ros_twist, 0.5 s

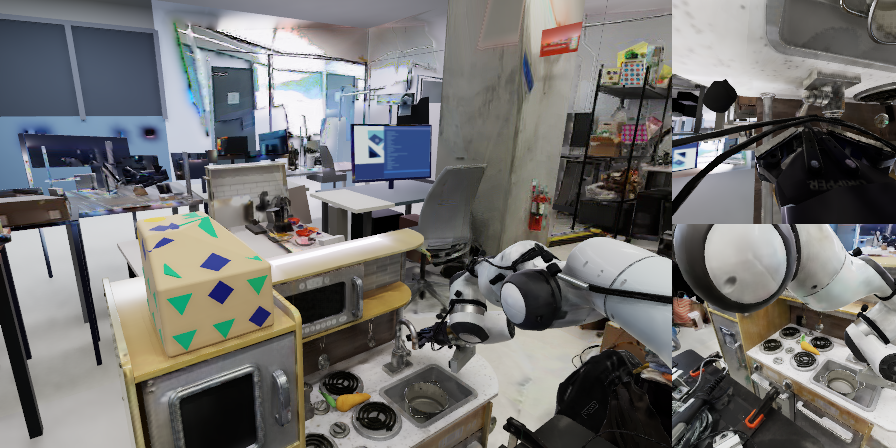R 816 -249 159, 84 25 -49, -28 96 0, 0. Camera -21 553 864, 82 -51 -27, -53 -85 0

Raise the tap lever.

twist: {linear: {x: -0.025, y: -0.019, z: -0.028}, angular: {x: 0.19, y: 0.15, z: 0.04}}
gripper: {position: 0.000}
